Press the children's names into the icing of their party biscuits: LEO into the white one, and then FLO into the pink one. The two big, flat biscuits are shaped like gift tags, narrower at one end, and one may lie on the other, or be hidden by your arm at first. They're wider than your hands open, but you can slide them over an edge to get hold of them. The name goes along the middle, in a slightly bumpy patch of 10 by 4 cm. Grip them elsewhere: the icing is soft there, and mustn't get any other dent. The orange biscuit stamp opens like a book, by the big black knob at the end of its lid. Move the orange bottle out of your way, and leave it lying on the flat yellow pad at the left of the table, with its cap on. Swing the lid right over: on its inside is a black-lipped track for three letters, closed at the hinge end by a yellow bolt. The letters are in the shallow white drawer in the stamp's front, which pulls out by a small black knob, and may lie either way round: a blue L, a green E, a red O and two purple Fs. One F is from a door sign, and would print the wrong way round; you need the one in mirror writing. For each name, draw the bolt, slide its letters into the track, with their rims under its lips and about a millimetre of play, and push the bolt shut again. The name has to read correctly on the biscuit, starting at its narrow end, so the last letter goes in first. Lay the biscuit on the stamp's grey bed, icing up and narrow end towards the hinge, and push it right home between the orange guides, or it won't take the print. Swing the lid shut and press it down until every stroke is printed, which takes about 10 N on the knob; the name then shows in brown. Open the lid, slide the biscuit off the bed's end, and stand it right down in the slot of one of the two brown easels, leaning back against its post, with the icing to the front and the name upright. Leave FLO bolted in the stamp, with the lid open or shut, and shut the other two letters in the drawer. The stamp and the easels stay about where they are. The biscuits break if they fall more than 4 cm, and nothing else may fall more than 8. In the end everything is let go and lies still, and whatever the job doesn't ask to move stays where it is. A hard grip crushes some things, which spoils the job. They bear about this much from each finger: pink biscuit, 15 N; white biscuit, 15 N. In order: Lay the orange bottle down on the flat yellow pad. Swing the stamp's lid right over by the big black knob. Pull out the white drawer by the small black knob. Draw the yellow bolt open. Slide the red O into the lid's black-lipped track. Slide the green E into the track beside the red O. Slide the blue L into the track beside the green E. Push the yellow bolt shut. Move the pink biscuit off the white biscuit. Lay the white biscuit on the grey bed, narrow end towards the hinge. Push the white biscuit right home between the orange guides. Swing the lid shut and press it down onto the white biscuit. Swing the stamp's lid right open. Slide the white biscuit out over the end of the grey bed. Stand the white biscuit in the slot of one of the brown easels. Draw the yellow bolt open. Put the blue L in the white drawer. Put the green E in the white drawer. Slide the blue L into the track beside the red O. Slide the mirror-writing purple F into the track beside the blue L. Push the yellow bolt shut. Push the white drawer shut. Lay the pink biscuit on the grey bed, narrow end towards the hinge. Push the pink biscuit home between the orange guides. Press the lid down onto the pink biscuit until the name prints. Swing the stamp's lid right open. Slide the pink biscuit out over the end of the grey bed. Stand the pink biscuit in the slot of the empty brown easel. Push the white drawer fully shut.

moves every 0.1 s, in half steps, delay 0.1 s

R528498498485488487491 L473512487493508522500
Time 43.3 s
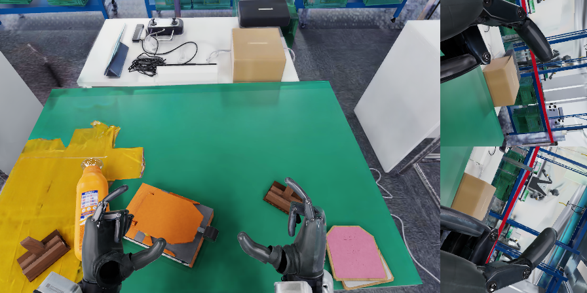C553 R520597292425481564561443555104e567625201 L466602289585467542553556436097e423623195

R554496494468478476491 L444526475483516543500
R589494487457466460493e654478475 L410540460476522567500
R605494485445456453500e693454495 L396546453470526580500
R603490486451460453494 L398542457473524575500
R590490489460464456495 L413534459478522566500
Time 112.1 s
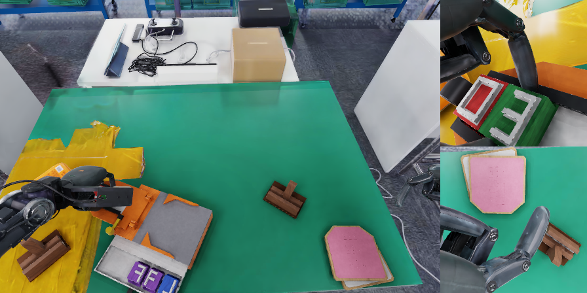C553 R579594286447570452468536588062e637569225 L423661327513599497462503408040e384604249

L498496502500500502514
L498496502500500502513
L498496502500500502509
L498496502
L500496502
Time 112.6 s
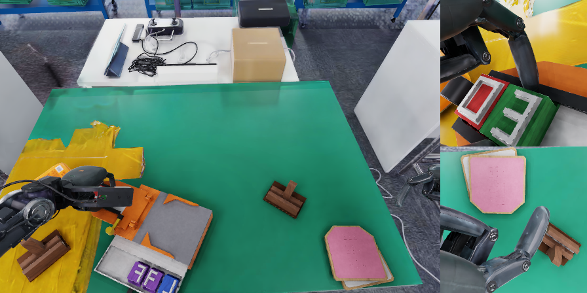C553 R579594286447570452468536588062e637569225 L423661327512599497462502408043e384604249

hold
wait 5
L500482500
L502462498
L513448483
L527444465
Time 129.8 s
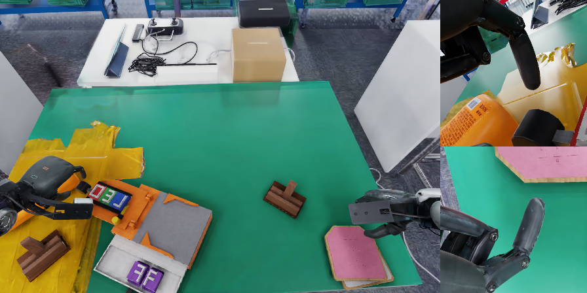C553 R593664308483593467493532595043e620597238 L399659335504596529443526422047e377599247

R498532509 L505498503
R497504505 L506496501
R495490497
R495488497
R502496498
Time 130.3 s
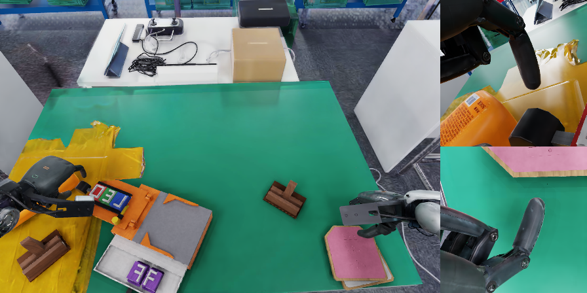C553 R592666309485593467493532594043e617599241 L400659335504596529443526422047e378600247

hold
hold
R500512502
R498526502
R492538502
R490542502
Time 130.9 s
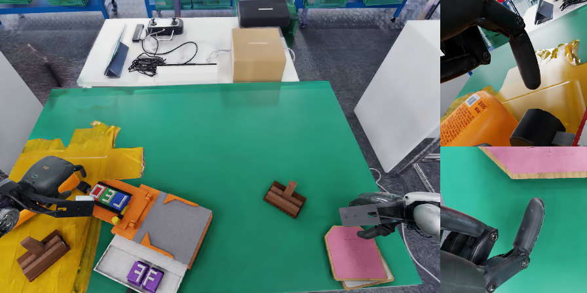C553 R593670309485593467493532595043e616600242 L400659335504596529443526422047e378600247

R492530500
R494516499
R498506500
hold
hold
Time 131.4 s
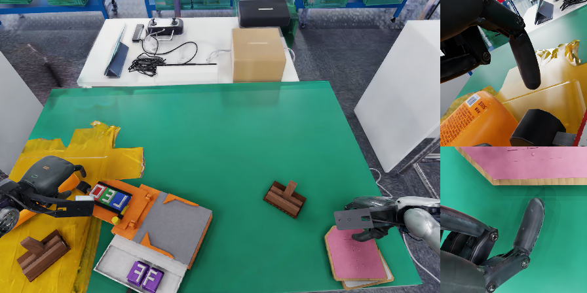C553 R592675309484593467493532594043e614602242 L400659335504596529443526422047e378600247

R498500500
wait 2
R498500480
R499500459
R507500449
R507500449
R506500472
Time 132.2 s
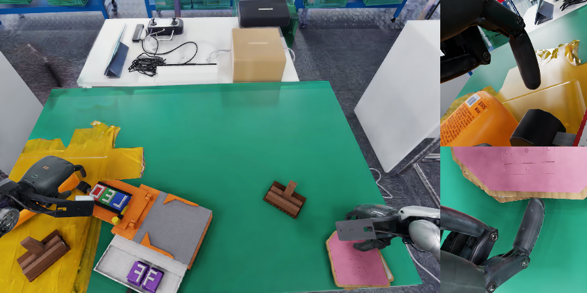C553 R591674301484593467493532595043e617602237 L400659335504596529443526422047e378600247

R506500490
R504498501
R504498501
R504498501
R504498501
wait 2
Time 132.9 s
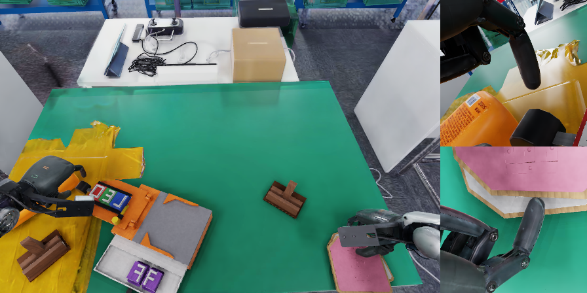C553 R592675300485593467493532594043e619601233 L400659335504596529443526422047e378600247

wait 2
R500500482
R500500463
R502502461
R501502469
R501502485
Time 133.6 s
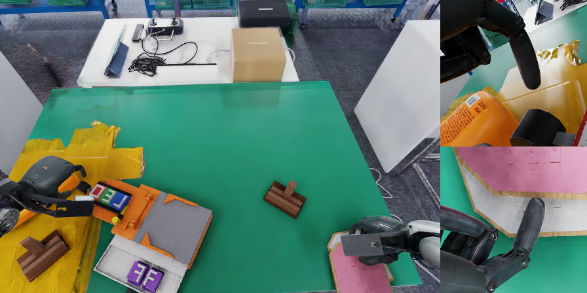C553 R592674294484593467493532594043e621600230 L400659335504596529443526422047e378600247

R501502496
hold
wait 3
R498484502
R499468504
R502450502500502502500
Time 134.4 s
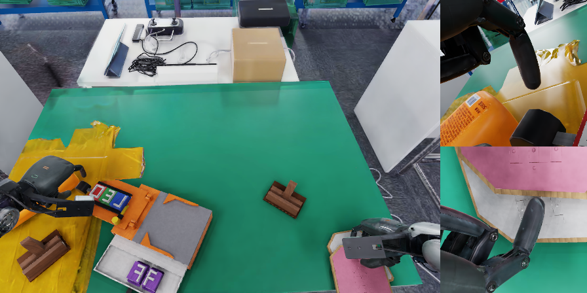C553 R592671294484593467493532594042e623599227 L400659335504596529443526422047e378600247

R505442497501504504500
R510452479498534537500
R513464464495564573500
R524484452491564563495
R522494450490552547495
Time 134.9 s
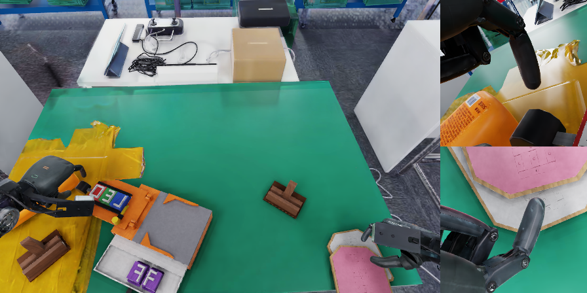C553 R594659289440577480514535593040e627594216 L400659335504596529443526422047e378600247

R513496454487550542500
R511498457482552539500
R509502457477552538500
R509502457475552536500
R507504458476552538500
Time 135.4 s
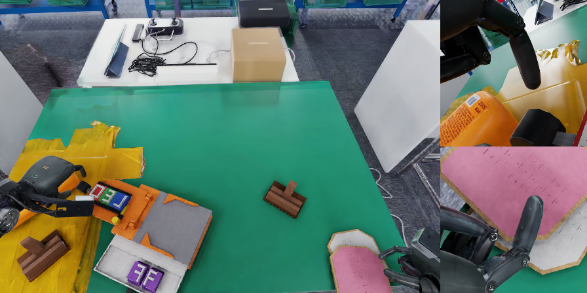C553 R597658280413548507538558572037e627593201 L400659335504596529443526422047e378600247

R507504458477552538500
R507506458479552537500
R507506458479552537500
R507510458478554540496
R508510459480554539500
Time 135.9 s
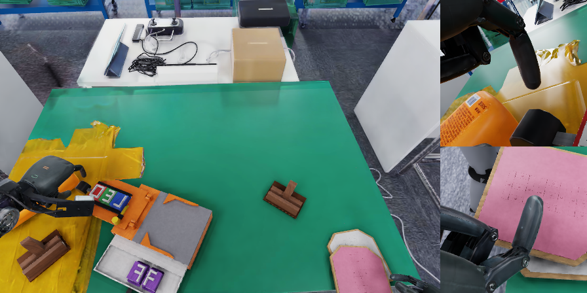C553 R600659270413522544540584538035e621593185 L400659335504596529443526422047e378600247

R508514459477554538500
R508518459477552538500
R506528460477548538500e428528444
R506536462475546536500e420536452
R506530472484538528500
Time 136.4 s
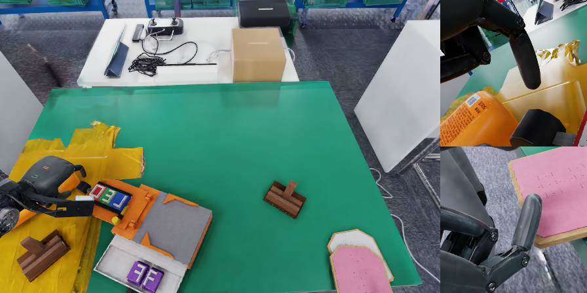C553 R603665260436510577519598502033e609597173 L400659335504596529443526422048e378600247

R502522483490526519500
R502514491494514510500
Re465518491
Re470516494
hold
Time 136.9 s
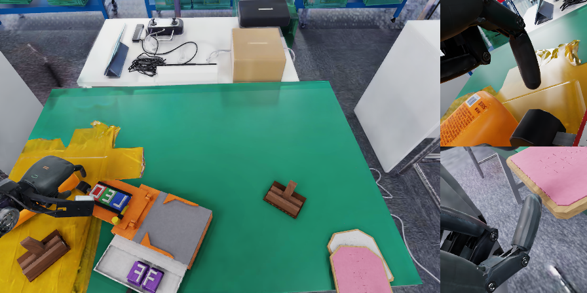C553 R603668258445509583510599496033e601601170 L400659335504596529443526422048e378600247

hold
hold
hold
hold
hold
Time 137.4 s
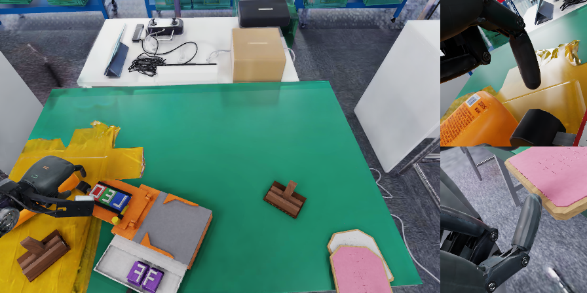C553 R603668258445509583510599496033e599602170 L400659335504596529443526422048e378600247

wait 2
R498518502
R497538503
R490554508498498500500
R485560514
R481538525e473536528
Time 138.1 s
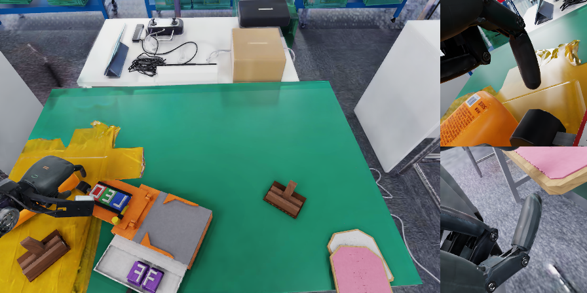C553 R602678259444510582511599496033e597607174 L400659335504596529443526422048e378600247

R476516532e474528520
R477496538
R477488536
R481490525502500500492
R488494513500500500492
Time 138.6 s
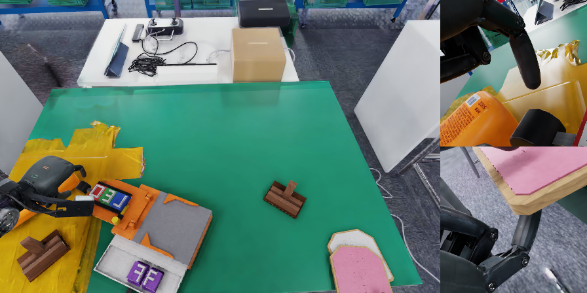C553 R597678267444509583511599496028e594612178 L400659335504596529443526422048e378600247

R497498503500500500494
R500498498
hold
hold
R502502500500500500490
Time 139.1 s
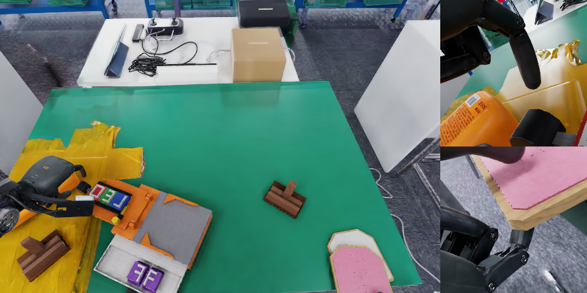C553 R596678267444509583511599496021e594612178 L400659335504596529443526422048e378600247

R502502500500500500490
hold
hold
hold
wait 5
R484472499
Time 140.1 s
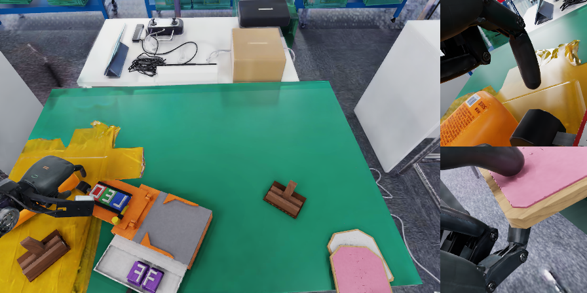C553 R597678267444509583511599496009e593612178 L400659335504596529443526422048e378600247

R467444499
R413474496500498500500
R368520494500496498500
R364528495
R387512500500500502500
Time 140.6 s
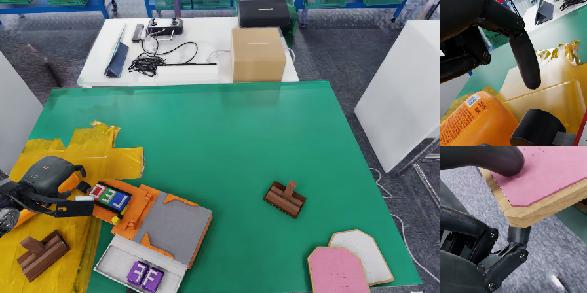C553 R575676266443511581513599495009e585612174 L400659335504596529443526422048e378600247

R400506499502500500500
R400506499502498500500
R431510501
R457510501
R488512501e472504504
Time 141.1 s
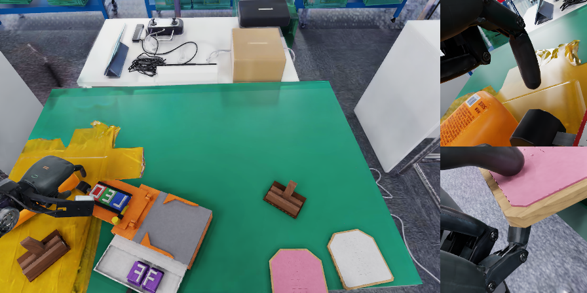C553 R556679266442511581514599496009e574615175 L400659335504596529443526422048e378600247

R502512500e480504502
R510510500
R507506503
R502500502
hold
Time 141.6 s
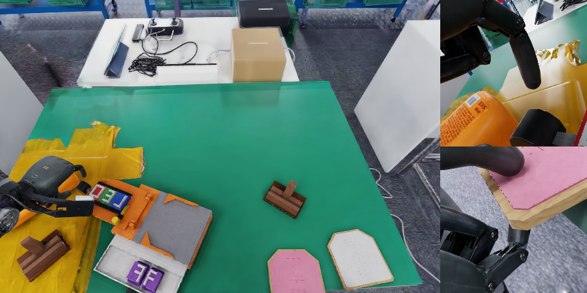C553 R556681266442511581514599496009e572616175 L400659335504596529443526422048e378600247

hold
hold
R502498500500500500526
R502498500500500500526
R502500500500500500513
hold
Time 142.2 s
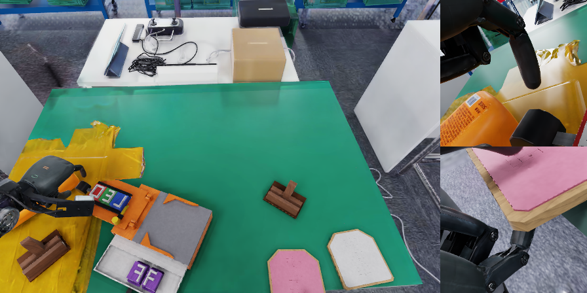C553 R556680266442511581514599496029e572616175 L400659335504596529443526422048e378600247

hold
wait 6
R516506478
R533512454
R544496449
R544474460
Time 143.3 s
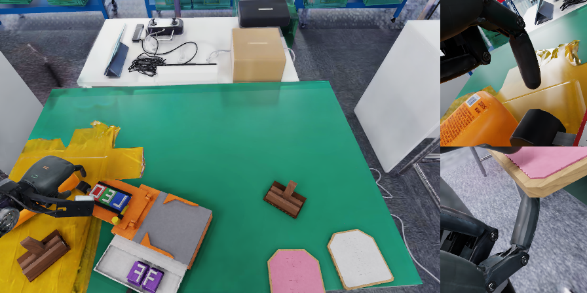C553 R562681259442511581513599496029e577613172 L400659335504596529443526422048e378600247

R535434501527470476500
R526408533553442454500
R525406548555438453500
R525414548548446459500
R529436547543450462500
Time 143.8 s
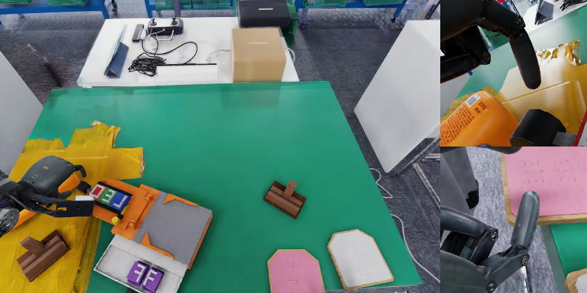C553 R569661265417508555535584542029e594607173 L400659335504596529443526422048e378600247

R530456545539452463500
R534474546530450461500
R533480548524448458500
R534486552523448456500
R533490550523446456500
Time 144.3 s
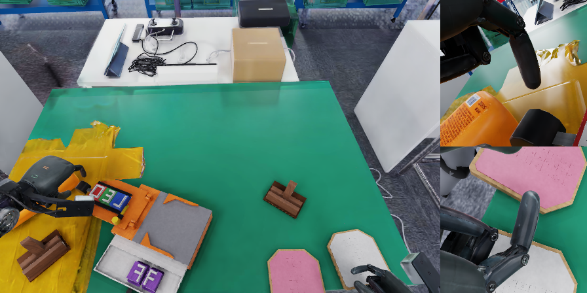C553 R577654276406530516531555578029e613604189 L400659335504596529443526422048e378600247

R535496550523448456500
R536498552526448458500
R534500552526448460505
R535502556524448460505
R535504556524448460500
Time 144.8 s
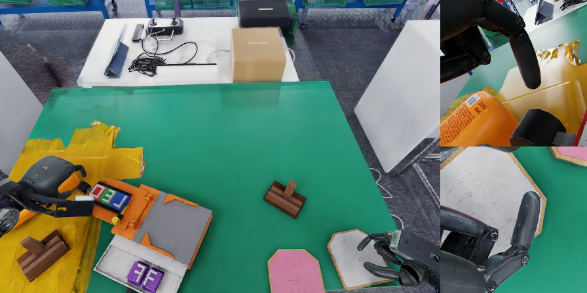C553 R586655288425564483503529596032e622600212 L400659335504596529443526422048e378600247

R535504558526450460500
R534514560521452457500
R534520560515456454500
R530534561501468449500
R528546562492478442500
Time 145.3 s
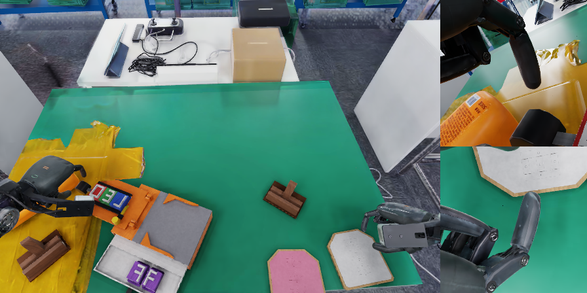C553 R596661301470590469474523594032e621598234 L400659335504596529443526422048e378600247

R514544548493486459500
R506538536496492474500
R499522515498496490500
R491500504501500504500
R494496499e508490500
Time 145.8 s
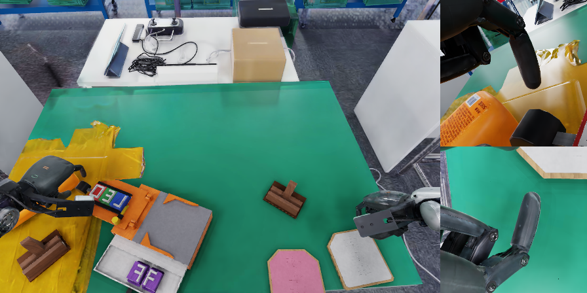C553 R599669308491593464474533591032e615598246 L400659335504596529443526422048e378600247

Re507490503
hold
hold
hold
R498514502
R500528502
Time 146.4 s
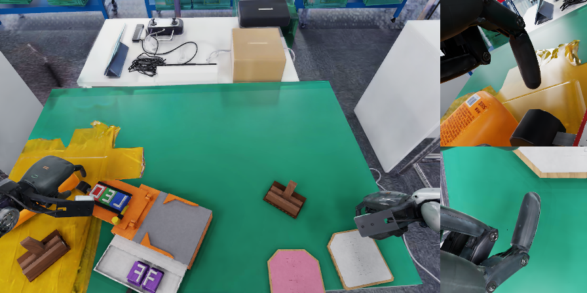C553 R599670308491593465474532591032e615598247 L400659335504596529443526422048e378600247

R496540501
R495546503
R494532501
R492516500
R496506501
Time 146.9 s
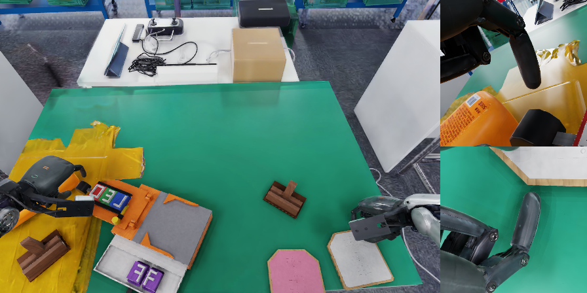C553 R600678308491593465474532591032e610600250 L400659335504596529443526422048e378600247

R496504501
R496500501e505490505
R496500499e507488505
R504498499
hold
